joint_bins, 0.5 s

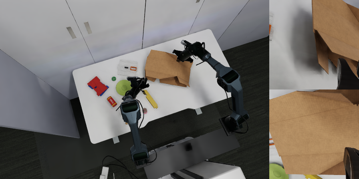R joints 14 131 -112 8 61 54, 495 -146 219, 18 19 -97, -65 -72 -26, 0. L joints -8 135 -63 56 -50 -58, 458 106 135, 54 -72 -44, -43 -69 58, 17. Camera 48 321 1455, 26 -9 -96, -32 -95 0

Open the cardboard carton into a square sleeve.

128 128 128 128 128 128 0 134 157 118 120 100 120 46
